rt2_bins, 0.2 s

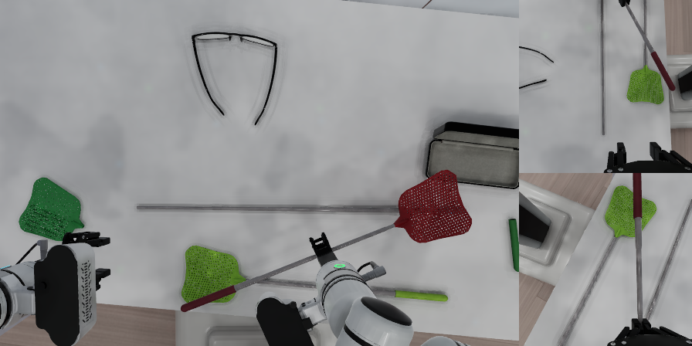R 289 -87 113, 3 3 -100, 92 39 4, 5. L 298 237 193, 0 -21 -98, -100 0 0, 39. Camera 454 -5 860, -5 2 -100, 1 -100 -2

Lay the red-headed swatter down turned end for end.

0 127 126 118 127 130 98 254 128 128 128 128 128 128 92
